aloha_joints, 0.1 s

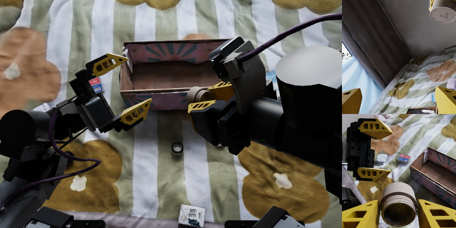R joints 42 64 101 -71 -8 6, 177 -58 459, 51 65 -56, 70 -70 -17, 33. L joints -17 52 33 40 46 15, 236 53 405, 41 -88 26, -72 -48 -50, 71. Camera -8 -4 865, 38 -1 -93, 0 -100 1
[-0.304, 0.901, 0.575, 0.704, 0.798, 0.262, 0.76, 0.735, 1.117, 1.757, -1.243, -0.138, 0.111, 0.35]

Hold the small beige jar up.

[-0.351, 1.037, 0.578, 1.014, 0.882, 0.285, 0.73, 0.744, 1.110, 1.798, -1.192, -0.136, 0.170, 0.28]
